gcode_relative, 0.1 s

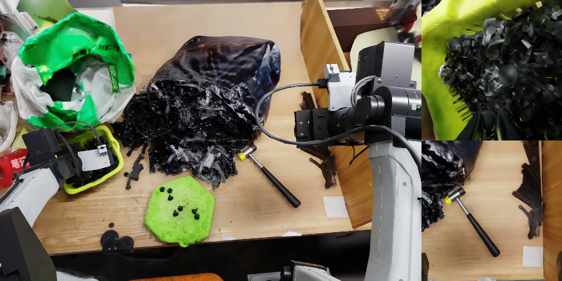R 278 -272 305, 46 -1 -89, -2 -100 0, 98. L 386 315 62, 60 0 -80, -79 -16 -59, 14. Camera 15 -33 774, 48 -3 -88, -8 -100 -2

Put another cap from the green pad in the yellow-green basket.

T2 G91 G1 X-0.4 Y0.0 Z2.8 A0.0 B0.0 C0.0 S14.0
